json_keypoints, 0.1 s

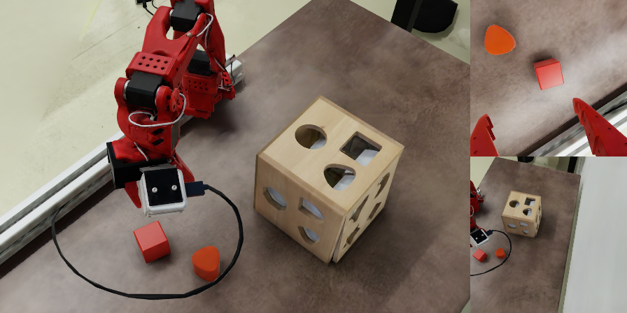R 126 -210 134, 12 -23 -97, -43 -89 16, 61. Camera 433 -380 696, -41 41 -82, 71 70 0
{"arm": {"points": [112.4, -182.9, 249.5, 143.9, -174.4, 127.1, 108.5, -246.5, 140.0]}}

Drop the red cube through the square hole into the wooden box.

{"arm": {"points": [105.7, -200.3, 216.7, 129.2, -185.8, 93.2, 100.4, -259.9, 105.2]}}
